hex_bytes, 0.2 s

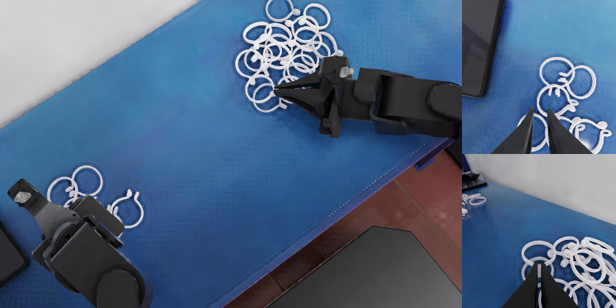R 75 842 322, -92 31 23, 25 1 97, 3. L -220 845 124, -35 88 34, 66 -2 75, 15. Base. Camera 885, 0 97 26, 100 0 0

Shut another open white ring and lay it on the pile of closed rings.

7CB82A807800800800FFF80180581F800800800DAE800800800
